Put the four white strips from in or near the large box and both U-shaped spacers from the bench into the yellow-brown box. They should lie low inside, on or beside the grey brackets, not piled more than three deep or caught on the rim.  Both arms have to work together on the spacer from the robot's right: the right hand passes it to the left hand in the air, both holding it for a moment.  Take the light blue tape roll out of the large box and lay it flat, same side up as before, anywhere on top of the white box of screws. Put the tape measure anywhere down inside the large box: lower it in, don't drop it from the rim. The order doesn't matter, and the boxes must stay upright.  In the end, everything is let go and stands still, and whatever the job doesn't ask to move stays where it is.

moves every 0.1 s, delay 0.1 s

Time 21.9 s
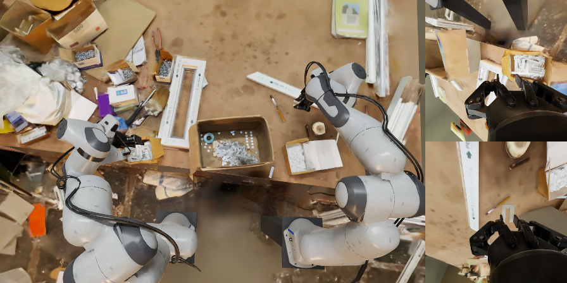C578 R596778354464593500470488405035e610666246 L420768304552585503415552490049e441654212

R451438468488519519490 L530450501500501474500
R451438468487518519490 L530451500500501474500
R450440467486518519490 L532453500500501474505
R448443466485517519490 L533455500500502475505
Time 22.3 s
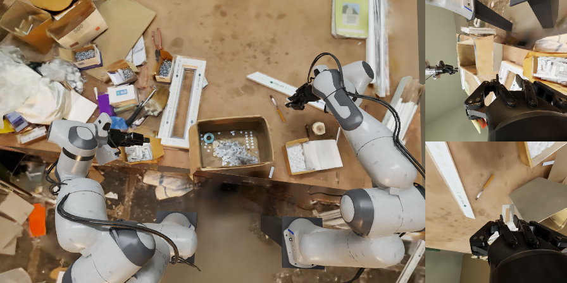C578 R581761349445584499458472414035e609661238 L432754304574567505434575493052e440654211

R450451467485516517490 L534460500499502476500
R453458468485514515490 L535465501499502477500
R456466469485512513490 L536472501499501478500
R458471470486511513490 L537478501498501479500
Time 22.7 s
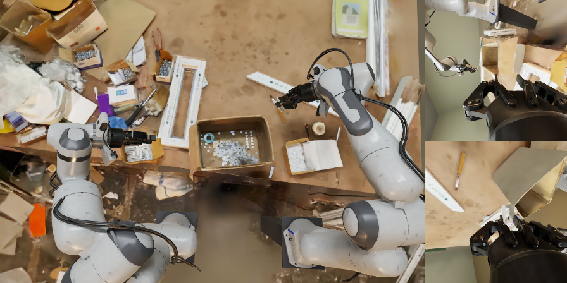C578 R566747343431573499454455424035e609659232 L444741303589545506455589497056e440654211

R459475471486510512490 L540484499498501479500
R459477471486509511490 L542488498498502479500
R458479470486508511490 L542492498498502480500
R457480470486508511490 L541495498498502480500
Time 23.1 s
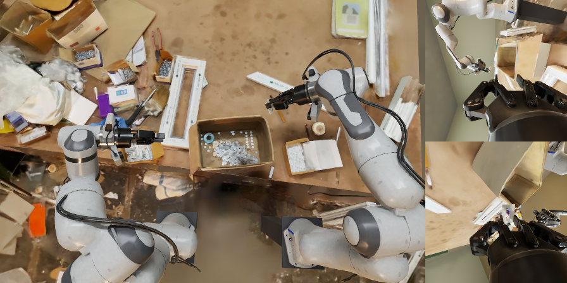C578 R553741339422563498454441434035e608657228 L456734303597524506476597500056e440654212

R456483470486508511490 L538498499498501482500
R457485470486507511490 L534501499497501484500
R457488470486507511490 L529503499497501486500
R457490471485507511490 L526504499497502488500
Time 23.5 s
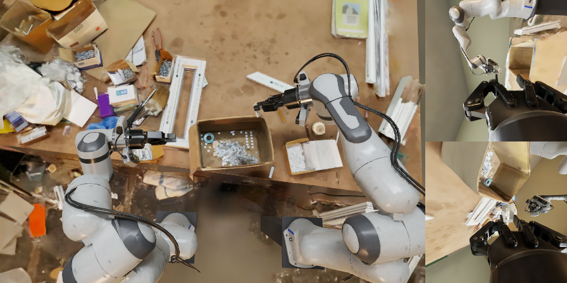C578 R540737334414552497459428444035e606657226 L467732302600505506495600502056e441654215

R457492471485507510490 L517505500497502493500
R456494472485506510490 L509506501496502496500
R456496473485506510490 L503505502496502499500
R457498474485506510490 L501505502496502500500
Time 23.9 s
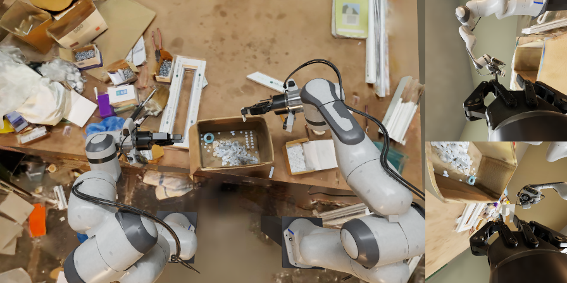C578 R526735329408539496467417455035e604656225 L471732302600498506501600502056e441654218

R457499475485506509490 L501505502496502500500
R457501476485505509490 L501505501496502500500
R456501476484505509490 L501505501496502501500
R456502478484504509490 L501505501496502501500
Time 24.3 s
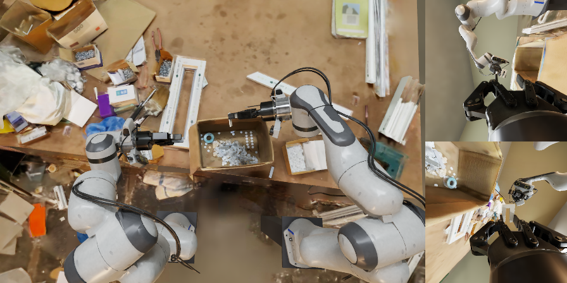C578 R512733323404527496476409467035e602657225 L471732302600498506502600502056e441654218

R456503479484503509490 L501505502496502501500
R456504479484503510490 L501505502496502501500
R456504480484502510490 L501505502496502501500
R458504481484501509490 L501505502496502501500
